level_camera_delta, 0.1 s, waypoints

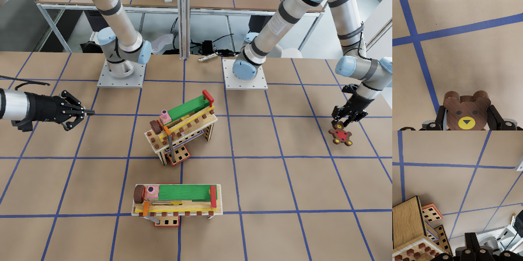R -340 527 364, 51 74 43, -28 -33 90, 0. L 744 742 482, -4 97 -25, 99 0 -16, 50. Camera 809, 4 87 50, 100 -4 0

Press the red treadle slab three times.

R517509506498505502500 L486473501501500500459
